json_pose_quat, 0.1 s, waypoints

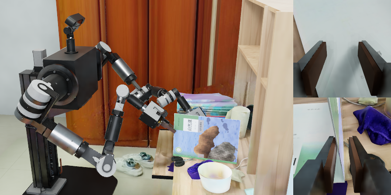R 632 -201 141, 84 -8 -54, -12 -99 -4, 11. L 796 -38 28, 62 -36 -69, -50 -86 0, 30. Base. Camera 768 -1684 843, -16 92 -34, 98 18 0
{"right": {"position": [0.632, -0.201, 0.141], "rotation": [0.012, 0.875, -0.064, 0.479], "gripper": 0.011}, "left": {"position": [0.796, -0.038, 0.028], "rotation": [0.103, 0.889, -0.238, 0.378], "gripper": 0.030}, "base": [0.000, 0.000, 0.000]}

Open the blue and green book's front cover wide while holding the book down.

{"right": {"position": [0.630, -0.220, 0.139], "rotation": [0.002, 0.874, -0.082, 0.478], "gripper": 0.009}, "left": {"rotation": [0.103, 0.889, -0.238, 0.376]}}
